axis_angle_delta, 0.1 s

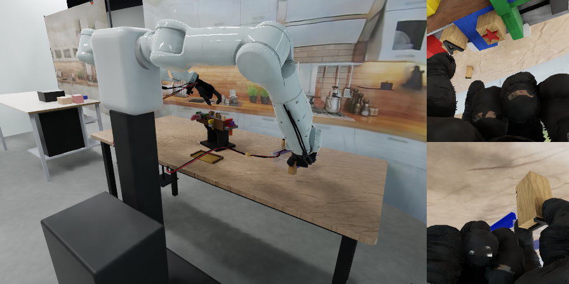R 359 -496 80, 10 49 -87, -98 22 1, 23, tips -7 -131 193, -10 -167 191, 6 -121 124, 17 -127 123, 27 -118 106. L 484 -1 244, -10 -48 -87, 96 -27 5, 34, tips -9 115 197, -14 162 201, 3 115 136, 20 117 137, 34 114 113. Camera -528 -766 485, 75 57 -34, 60 -80 0

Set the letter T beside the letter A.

right position: 0.1 0.0 0.2; rotation: 0.30 -0.94 -0.13 0.3; gripper: 0.0; index: 0.0 0.0 0.0; middle: 0.0 0.0 0.0; ring: 0.0 0.0 0.0
left position: 0.0 0.0 0.0; rotation: -0.63 -0.65 -0.43 0.1; gripper: 3.6; thumb: 0.0 0.0 0.0; index: 0.0 0.0 0.0; middle: 0.0 0.0 0.0; little: 0.0 0.0 0.0
